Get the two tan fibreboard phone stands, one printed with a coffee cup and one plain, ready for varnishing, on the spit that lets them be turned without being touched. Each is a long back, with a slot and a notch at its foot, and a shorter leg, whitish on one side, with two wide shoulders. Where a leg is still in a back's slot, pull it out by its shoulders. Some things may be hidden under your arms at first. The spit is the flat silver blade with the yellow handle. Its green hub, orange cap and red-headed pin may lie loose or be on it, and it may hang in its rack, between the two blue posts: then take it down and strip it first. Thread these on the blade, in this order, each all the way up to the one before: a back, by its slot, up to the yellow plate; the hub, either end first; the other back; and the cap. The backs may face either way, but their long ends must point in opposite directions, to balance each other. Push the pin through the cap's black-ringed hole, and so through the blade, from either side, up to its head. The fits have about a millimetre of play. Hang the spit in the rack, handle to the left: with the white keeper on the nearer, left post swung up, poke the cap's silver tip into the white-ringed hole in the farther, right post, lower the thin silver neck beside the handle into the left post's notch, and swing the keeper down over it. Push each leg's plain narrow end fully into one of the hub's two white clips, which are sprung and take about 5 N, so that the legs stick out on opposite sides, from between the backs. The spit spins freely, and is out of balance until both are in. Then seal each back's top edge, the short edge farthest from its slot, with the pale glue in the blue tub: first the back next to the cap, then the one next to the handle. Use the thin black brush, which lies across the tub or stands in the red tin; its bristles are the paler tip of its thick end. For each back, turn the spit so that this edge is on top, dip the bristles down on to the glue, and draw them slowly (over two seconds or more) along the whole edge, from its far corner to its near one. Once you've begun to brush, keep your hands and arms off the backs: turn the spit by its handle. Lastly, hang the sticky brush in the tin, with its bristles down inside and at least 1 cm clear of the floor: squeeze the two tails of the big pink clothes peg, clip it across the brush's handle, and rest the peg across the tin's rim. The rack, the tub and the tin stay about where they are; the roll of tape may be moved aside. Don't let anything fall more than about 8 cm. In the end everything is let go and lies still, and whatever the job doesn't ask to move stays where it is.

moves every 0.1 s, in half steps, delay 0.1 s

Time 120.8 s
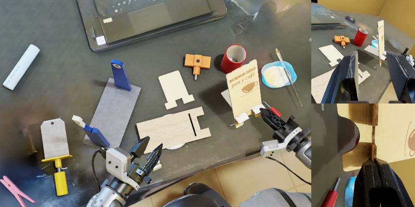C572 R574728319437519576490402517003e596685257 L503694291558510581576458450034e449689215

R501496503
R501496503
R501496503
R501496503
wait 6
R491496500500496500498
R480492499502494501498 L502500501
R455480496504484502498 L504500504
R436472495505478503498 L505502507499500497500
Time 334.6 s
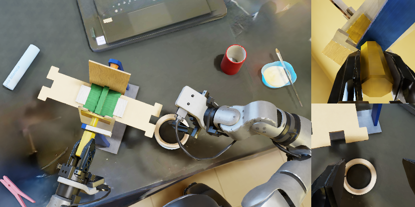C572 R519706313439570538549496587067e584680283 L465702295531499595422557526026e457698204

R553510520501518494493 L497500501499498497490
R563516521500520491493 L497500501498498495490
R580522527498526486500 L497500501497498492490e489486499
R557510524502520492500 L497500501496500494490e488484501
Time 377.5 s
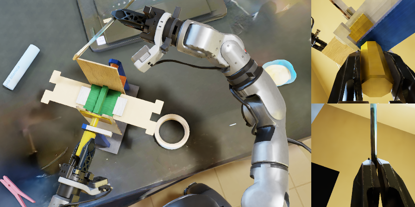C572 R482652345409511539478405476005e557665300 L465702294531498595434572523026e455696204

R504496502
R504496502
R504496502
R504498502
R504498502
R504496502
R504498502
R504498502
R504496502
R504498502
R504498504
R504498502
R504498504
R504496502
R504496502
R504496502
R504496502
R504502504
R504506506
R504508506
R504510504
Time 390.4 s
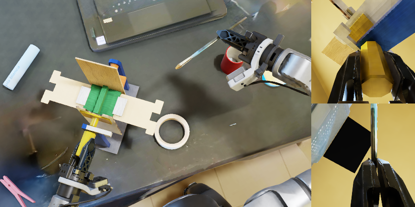C572 R537667343429531563449415485005e593660276 L465702294531498595434572523026e455696204

R564534510506522474496
R567536509506524474496
R571536511507524472496
R569538510505524476496
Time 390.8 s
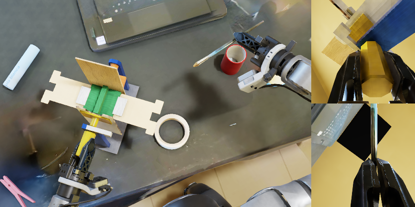C572 R550674345444538573435424490005e596665272 L465702294531498595434572523026e455696204

R569536510504524473496
R573540510504526473496
R570538508504524473496
R572538507504524473496
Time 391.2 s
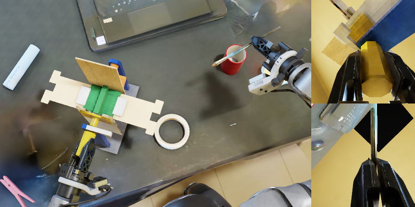C572 R561680346460543581425434498005e598669268 L465702294531498595434572523026e455696204

R575540506505524471496
R572538507504524473496
R573538505504524473496
R578540505503524472496
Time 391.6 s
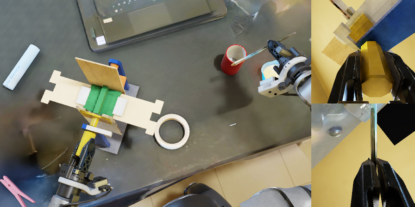C572 R571685347474545586419442506005e598671265 L465702294531498595434572523026e455696204

R577544503503522472496
R578544501503522472496
R583544499503526472496
R579542499503524472496
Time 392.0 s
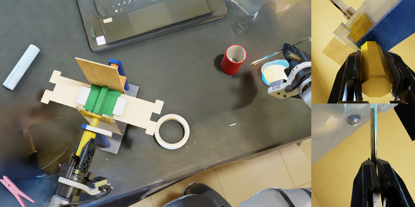C572 R585692348494545589413454517005e599674262 L465702294531498595434572523026e455696204

R578544496503524472496
R574546495502522474496
R566540493501518476496
R547540495501512480496
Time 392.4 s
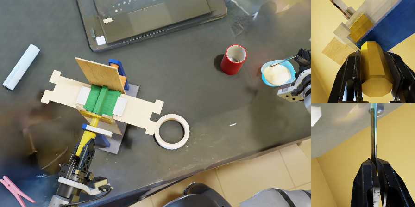C572 R596699347511543590411465528005e599677260 L465702294531498595434572523026e455696204

R534538495501508485496
R525540495499506488496
R519526494498504490496
R512524495497502492496
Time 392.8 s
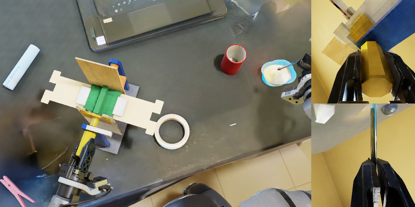C572 R600704347516542589410468531005e598680260 L465702294531498595434572523026e455696204

R507522495499500493496
R506524496499500493496
R507522495499500493496
R506520496498500495496
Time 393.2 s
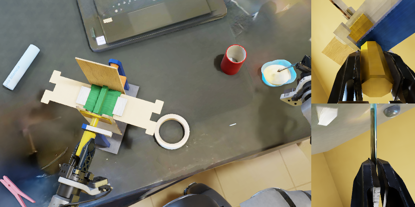C572 R600707347517541590410469531005e597681260 L465702294531498595434572523026e455696204

R505520494498500495496
R504520496498500495496
R505516494496500494496
R504510496498500495496
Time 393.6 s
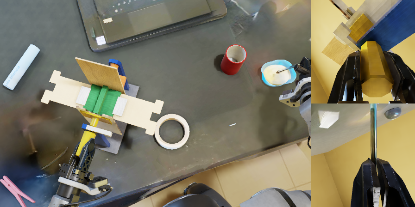C572 R601709347517541590410468531005e597682260 L465702294531498595434572523026e455696204

R504506496499500493496
R504504496499500493496
R504504496498500495496
R504504496
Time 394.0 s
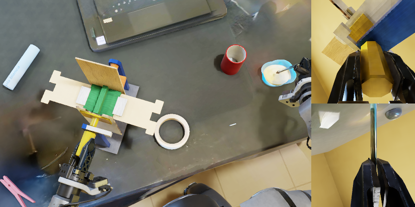C572 R601710347517541590410469531005e597683260 L465702294531498595434572523026e455696204

R504504496
R503504495498500495496
R503504495498500495496
R503504495
R503504495
R503504495
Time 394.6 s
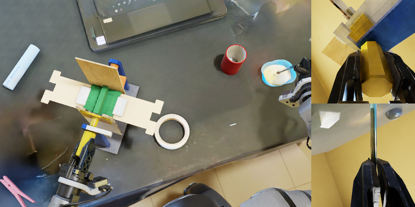C572 R601710347518541589410470532005e597683260 L465702294531498595434572523026e455696204

R502502496
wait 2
R501508498
R501514498
R501516498
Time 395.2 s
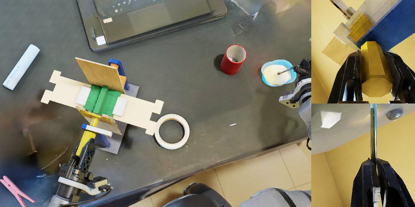C572 R601711347518541589410470532005e597683260 L465702294531498595434572523026e455696204

R503514499
R503514499
R503514499
R500514500
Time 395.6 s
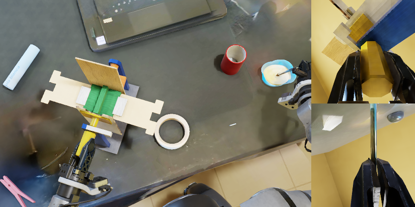C572 R601713347518542589410470532005e596684260 L465702294531498595434572523026e455696204

R500510500
R500508500
R501508498
R501510498
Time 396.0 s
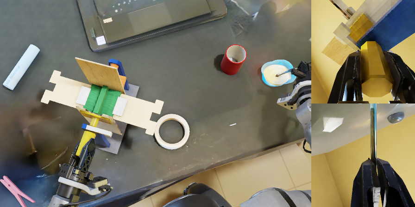C572 R601714347518541589410470532005e596685260 L465702294531498595434572523026e455696204

R501510498
R501512498
R500500500500500500496
hold
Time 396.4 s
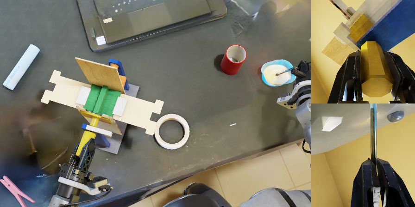C572 R601714347518540590410470531005e595685260 L465702294531498595434572523026e455696204

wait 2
R500492500
R500484500
R498464499
R496444500
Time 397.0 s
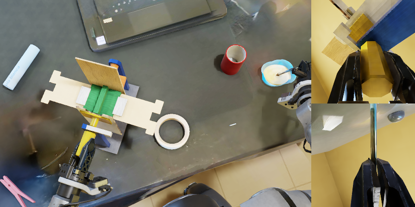C572 R602712347519541589410471532005e596683260 L465702294531498595434572523026e455696204

R479432503502494505496
R464428504502488510496
R434430503502478514496
R410430502502470519496
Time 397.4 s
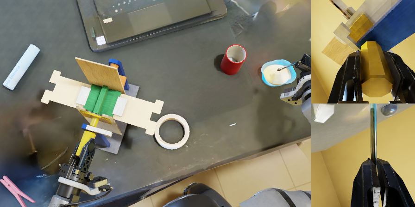C572 R598702347514541590409469528005e598679259 L465702294531498595434572523026e455696204

R404438499503468521496
R412446496501470521496
R420452494500474518496
R445466495501482512496
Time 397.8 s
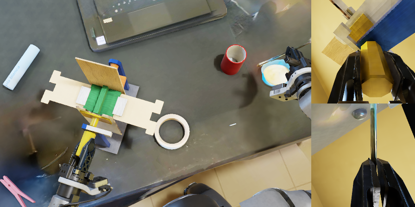C572 R583692347493541591410459512005e599675260 L465702294531498595434572523026e455696204

R447468494501482512496
R440464495502480514496
R426456492503474517496
R446466496503482513496
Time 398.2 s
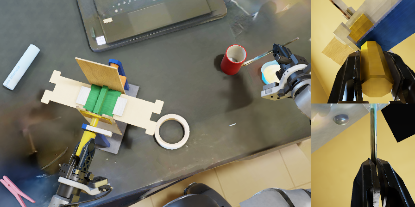C572 R571686346477539589413451499005e599673262 L465702294531498595434572523026e455696204

R433460491501476516496
R414448488501468521496
R393432482501460525496
R392432479501460525496
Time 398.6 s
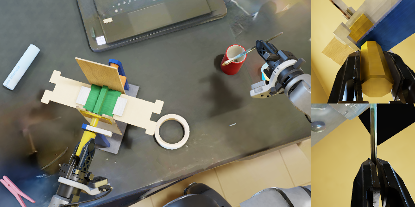C572 R559679345462536585418445486005e598670265 L465702294531498595434572523026e455696204

R393432478500460527496
R393436478500460527496
R394438478498460526496
R398436480498460526496
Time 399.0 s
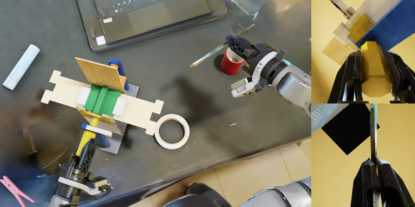C572 R536665340434526570435434462005e595663273 L465702294531498595434572523026e455696204

R403436480497462528496
R404438481495464529496
R411440485493466528496
R422444490494470526496
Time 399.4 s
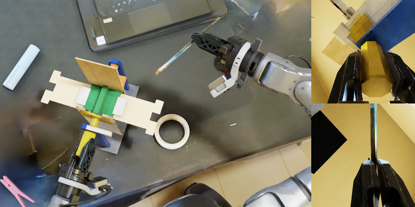C572 R516653333414517549455428447005e588650278 L465702294531498595434572523026e455696204

R449452504494482526496e434428507
R465440503498488530496
R479438498507492521496
R491456500507498513496
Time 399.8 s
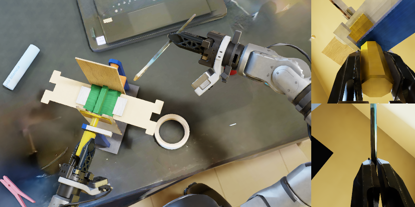C572 R508650332409511539468422446005e578636278 L465702294531498595434572523026e455696204

R504476509503502508496
R506482510502504505496
R506482510502504505496
R507482508504504506496
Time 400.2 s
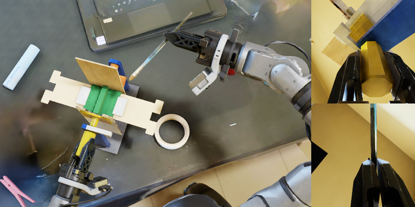C572 R508649332408510539469422446005e578636278 L465702294531498595434572523026e455696204

R507482508504504506496
R507482508504504506496
R508482511503504504496
R508482511503504504496
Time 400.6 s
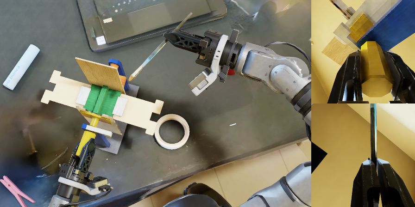C572 R508649332408509539469422446005e578636278 L465702294531498595434572523026e455696204

R508482511503504504496
R506482510504504504496
R506482510504504504496
R506482510504504504496
R506482510504504504496
R506482510504504504496
R506482510504504504496
R507482508504504504496
R507484508503504504496
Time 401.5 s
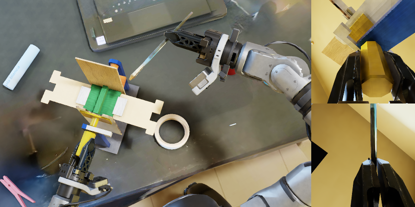C572 R508648332408509539469422446005e578636278 L465702294531498595434572523026e455696204

R507488508
R505492507
R505490507
R505490507
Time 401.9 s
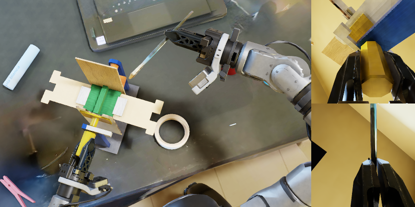C572 R508648332409509539469422445005e578636279 L465702294531498595434572523026e455696204

R505490507
R505490507
R505490507e515524510
R505490507e527548518
R503480504506500505496e530560521
R494454495514496507496e519554516
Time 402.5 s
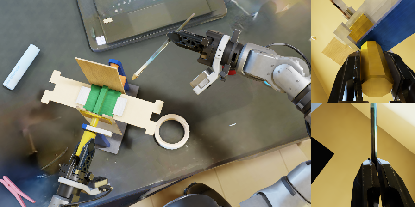C572 R509654334410514541466420451005e581641281 L465702294531498595434572523026e455696204

R488430487519494512496e513554515
R491414487521496515496e507564517
R493406487523496516496e503550513
R500406491523498516496
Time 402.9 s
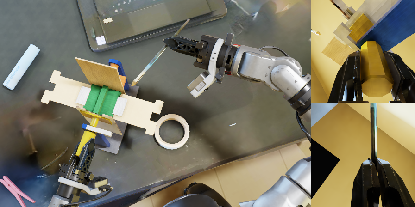C572 R507657333409516538466419453005e582651284 L465702294531498595434572523026e455696204

R508416497522502513496
R510440498516502508496
R508468502510502503496
R508476502508502502496
